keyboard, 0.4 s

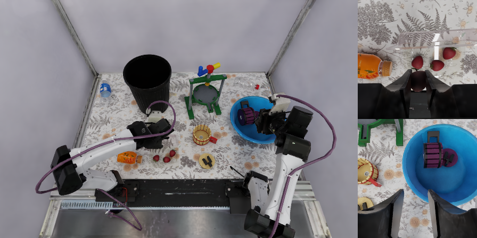R 334 685 402, -14 51 85, 99 0 17, 39. L -117 813 359, -3 85 52, 100 4 -1, 20. Camera 961, -1 86 51, 100 1 0

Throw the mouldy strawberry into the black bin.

L> a15 r52 w42 i2 q3 l2 x2
